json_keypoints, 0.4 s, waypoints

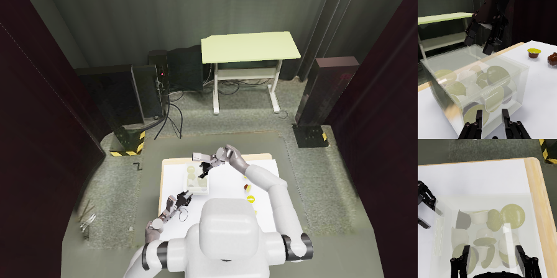R 514 88 142, 4 57 -82, 100 -9 -1, 67. L 394 166 80, 71 -68 -17, -69 -73 1, 28. Camera -109 47 1405, 57 -2 -82, -5 -100 -2
{"right": {"points": [508.6, 20.0, 241.1, 470.4, 91.8, 142.7, 557.0, 83.9, 141.7]}, "left": {"points": [308.5, 247.2, 99.8, 377.6, 148.2, 79.8, 410.8, 183.2, 79.4]}}

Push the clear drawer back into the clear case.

{"right": {"points": [512.1, -29.6, 284.8, 474.9, 42.9, 186.7, 560.9, 34.8, 186.2]}, "left": {"points": [279.4, 278.5, 116.9, 336.1, 166.9, 96.7, 392.8, 225.8, 96.3]}}
